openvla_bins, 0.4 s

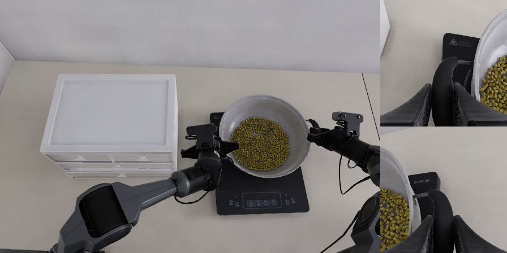R 390 15 897, -29 -31 91, 94 7 33, 20. L 62 41 887, 9 -32 94, 98 -16 -15, 21. Camera 935, 0 -44 -90

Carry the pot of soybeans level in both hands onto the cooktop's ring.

129 126 127 129 128 129 83 131 127 126 129 130 129 86
